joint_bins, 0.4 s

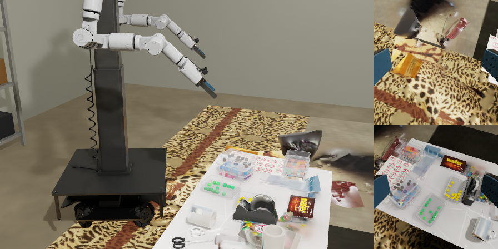R joints -100 76 100 -97 25 44 -13, 505 -416 496, 72 1 -70, 2 -100 0, 94. L joints -80 -91 105 -98 18 43 -22, 514 400 503, 73 -2 -68, 0 -100 3, 94. Torso joints 368. Base. Camera 353 -2115 968, 2 94 -34, 100 -2 0

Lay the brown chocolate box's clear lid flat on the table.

128 128 128 128 128 128 128 255 128 128 128 128 128 128 128 255 128 143 134 133
